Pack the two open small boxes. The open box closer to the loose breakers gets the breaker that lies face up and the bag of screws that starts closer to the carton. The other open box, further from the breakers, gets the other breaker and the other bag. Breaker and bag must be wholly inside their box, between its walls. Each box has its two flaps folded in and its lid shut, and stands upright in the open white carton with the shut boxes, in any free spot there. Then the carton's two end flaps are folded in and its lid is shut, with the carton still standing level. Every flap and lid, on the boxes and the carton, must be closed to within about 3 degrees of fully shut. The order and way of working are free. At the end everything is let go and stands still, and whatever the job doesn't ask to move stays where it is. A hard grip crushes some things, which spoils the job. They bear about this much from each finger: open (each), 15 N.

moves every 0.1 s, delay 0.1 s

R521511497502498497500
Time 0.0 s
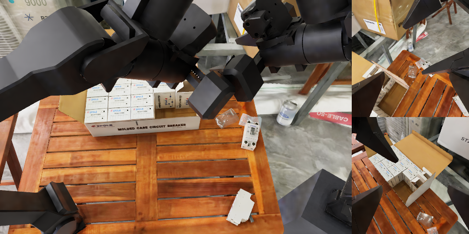C559 R526590336437562546559500581086 L515593329562567542557498418087

R542523494503495493500
R544532491509486481492 L498509506509510513487
R536535489513478471492 L496517512518520527487
R533537488514472467493 L496522515522527534484
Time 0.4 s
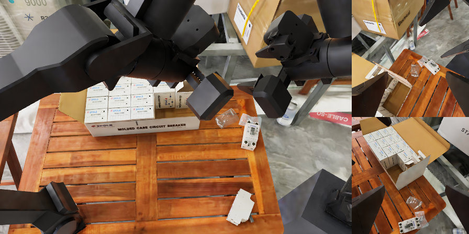C559 R539599333442569543547486587078 L515595330558570541550510414072

R533537489512471468500 L496521515520528533493
R532536489509469470490 L496521515518529532481
R533536489507469470500 L495520515517530533495
R533537488505467472490 L496520515514532533481
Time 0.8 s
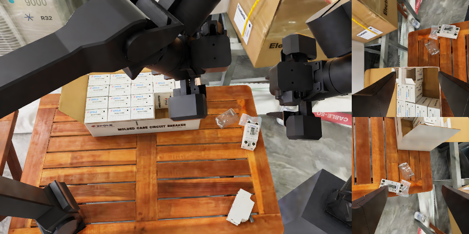C559 R551614328460585533495462592066 L514603336540582541499545411049

R532536488503466473500 L496520515512534533495
R533536488499466475490 L495521515510535532480
R533536487497465477500 L495520515508536532495
R520522493498479486500 L495520515506537532481
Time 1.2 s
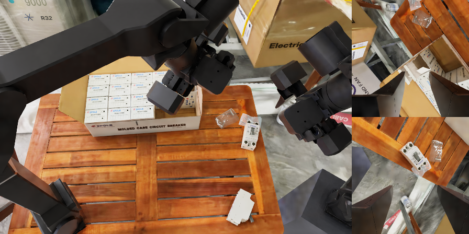C559 R564628323480596520442472576054 L512612342520590539438543434024

R506507498499493495500 L495520515504538532495
L495520514501539531480
L495520515499539531495
L497512509499523518500
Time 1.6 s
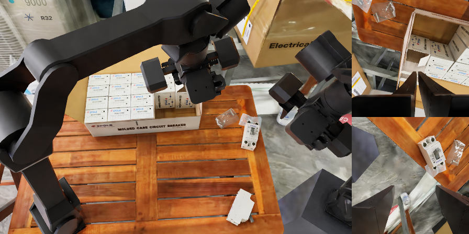C559 R567632322486598516431479569054 L510620347501593536402508480001

L500503503500507506500
hold
hold
hold
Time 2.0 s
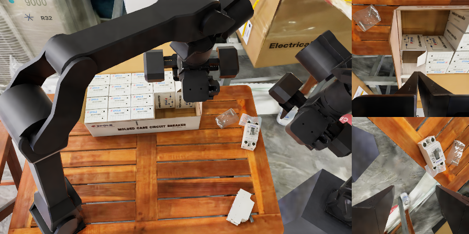C559 R567632322486598516431479569054 L510622349495594535400498493000

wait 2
L515511499
L530523498499500499500
L535523499
L532516502
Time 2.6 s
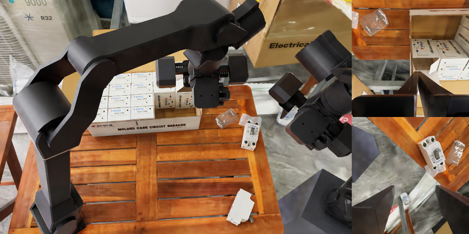C559 R567632322486598516431479569054 L517628348496594535400498493000

L518509502
L506503500
L485492504
L468485508
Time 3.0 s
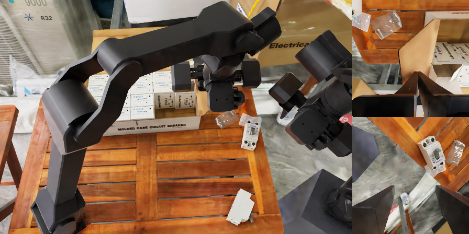C559 R567632322486598516431479569054 L523631349496594534400498493000

L468497512
L476511515
L492518509
L501515504
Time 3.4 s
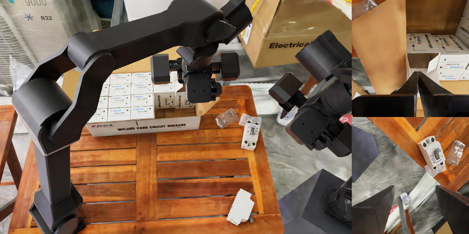C559 R567632322486598516431479569054 L512631354496594534400498493000

L510508501
L515504500
L510500501
L503500500
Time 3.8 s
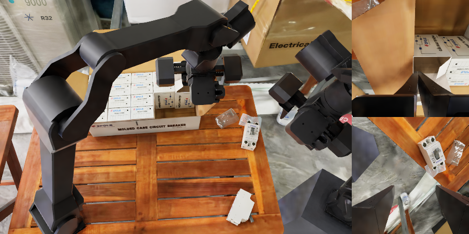C559 R567632322486598516431479569054 L516634354496594534400498493000

L492507500
L483516499
L483512499
L488504500
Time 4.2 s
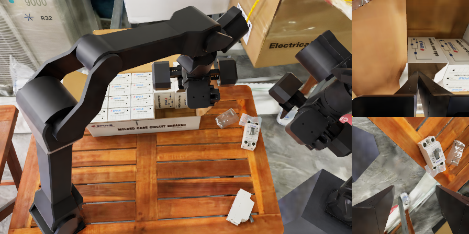C559 R567632322486598516431479569054 L512638354496594534400498493000

L490495499
L488492499
R481508499504485490500 L486493499
R462516498508471479500 L485494499
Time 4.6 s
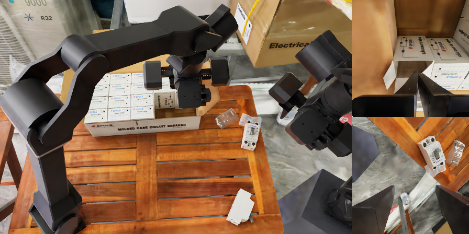C559 R565633322487598516428480567054 L508636354496594534400499493000

R453519498513467475500 L484497498
R452517500515470477500 L484498498
R471510500509483487500 L490499499
R491503500503495496500 L497500500
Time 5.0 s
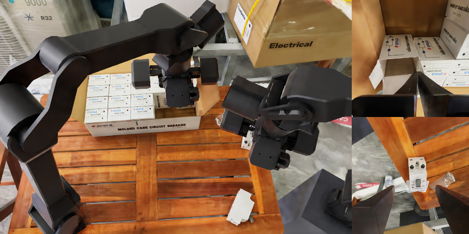C559 R548640321508595530405498530054 L502634353496594534400499493000

L501489499
L502478499
L494473487501500500519
L486473475501500500519
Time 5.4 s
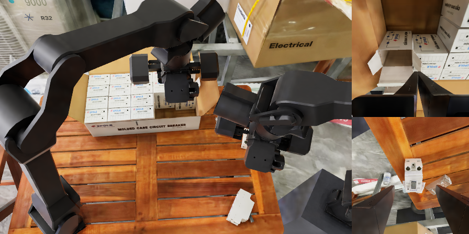C559 R547641320509595531404500528054 L501629352496594534400498493001

L480474466500500500540
L477474462499500500522
L485485476500500500513
L494496492
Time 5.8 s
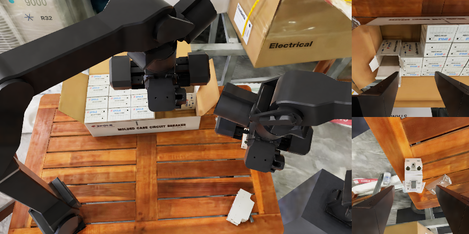C559 R547641320509595531404500528054 L494618340497594534400499494046

hold
hold
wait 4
R502515509
R505530516500498500500
